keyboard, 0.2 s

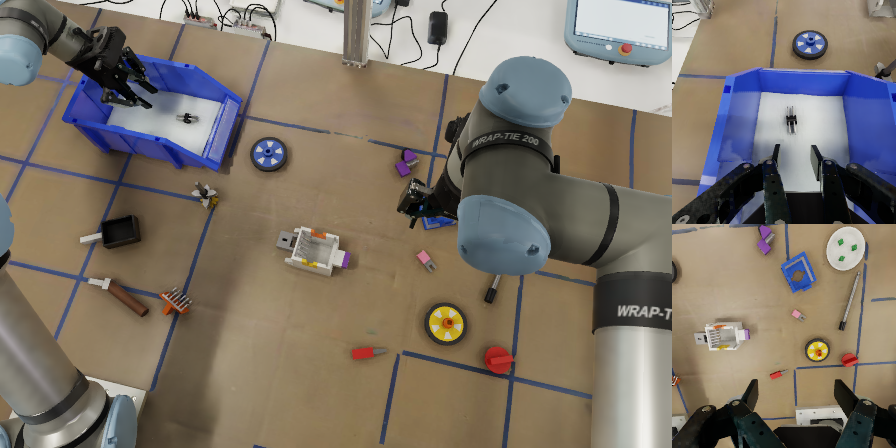R 162 647 197, -4 99 -13, 96 0 -29, 87. L -423 854 577, 49 87 -8, -16 1 -99, 38. Camera 972, 0 95 31, 100 0 0

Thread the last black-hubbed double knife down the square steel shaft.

L> x1
